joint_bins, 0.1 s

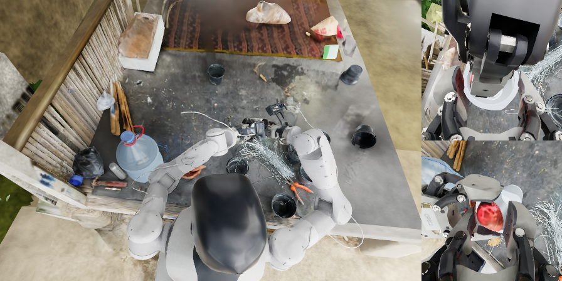R joints -15 -34 48 -104 8 16 73, 495 -162 588, 56 63 -54, 57 -76 -30, 38. L joints 34 -88 -47 -97 71 -27 -52, 503 -163 568, 56 -77 -30, -72 -28 -64, 69. Camera -42 29 1415, 47 2 -88, 9 -100 2

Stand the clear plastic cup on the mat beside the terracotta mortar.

128 128 128 129 128 128 128 99 128 128 128 128 128 128 128 135
